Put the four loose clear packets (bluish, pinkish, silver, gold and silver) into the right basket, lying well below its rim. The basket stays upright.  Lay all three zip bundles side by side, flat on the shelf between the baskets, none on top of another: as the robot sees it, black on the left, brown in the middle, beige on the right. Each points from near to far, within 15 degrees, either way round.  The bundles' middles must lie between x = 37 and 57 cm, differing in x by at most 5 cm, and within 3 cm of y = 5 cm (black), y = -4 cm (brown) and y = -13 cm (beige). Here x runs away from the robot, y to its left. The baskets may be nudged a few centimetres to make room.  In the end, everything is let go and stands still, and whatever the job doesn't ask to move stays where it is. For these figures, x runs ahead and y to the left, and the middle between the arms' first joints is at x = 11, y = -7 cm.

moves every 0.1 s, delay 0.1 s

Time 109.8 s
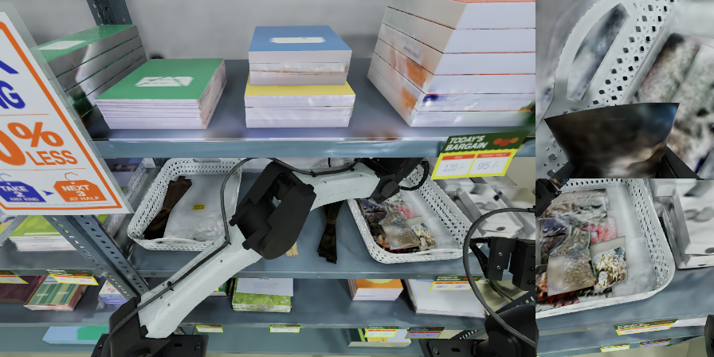C542 R604591309511557581599498488098 L579620382530561573553553434038

L521484494481510481500
L520484487480509482500
L519489481479509484500
L515497480479508486500
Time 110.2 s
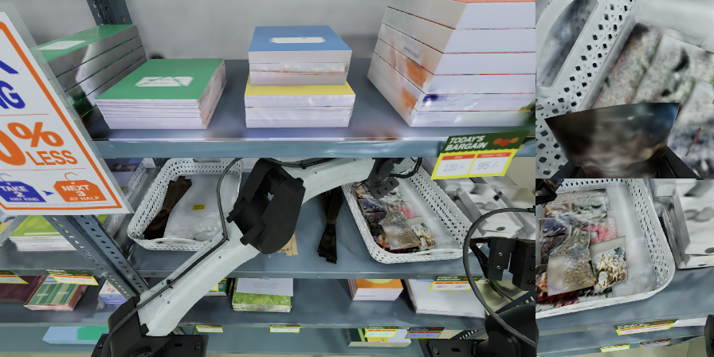C542 R604591309511557581599498488098 L578619377537573557551535422038

L514497484482507486500
L516494493487505486500
L519492501492504485500
L522490507497503484500
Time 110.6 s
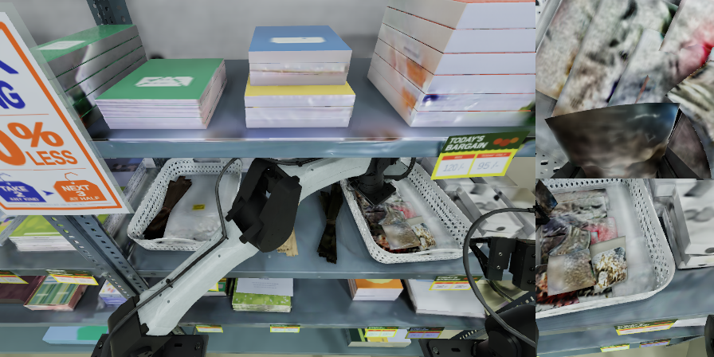C542 R604591309511557581599498488098 L574624366537587532546513412038

L525492512500502484500
L525493514502502485500
L525494515502501485500
L525495516503501485500
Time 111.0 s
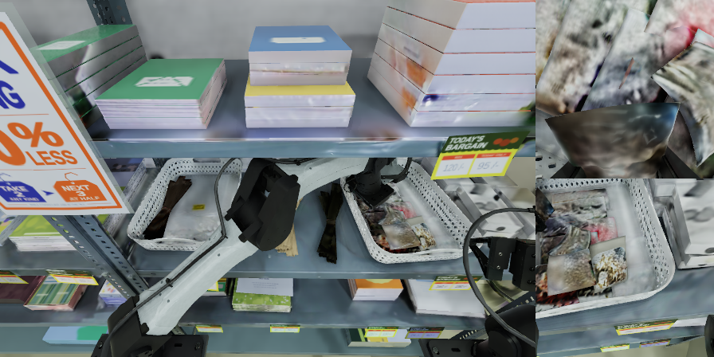C542 R604591309511557581599498488098 L573625363537589525545506411038

L526494518504501485500
L526493519505501485500
L527491519506501485520
L527488520506501485520
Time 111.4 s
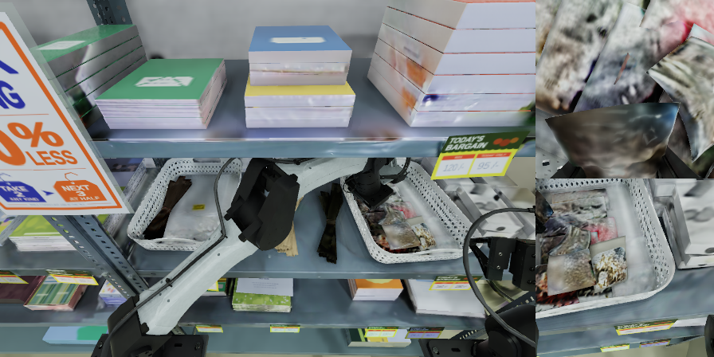C542 R604591309511557581599498488098 L573625363537590523545504411041

L527488520507501485513
L528488521507501484500
L528489521507500484500
L528490521507500484500
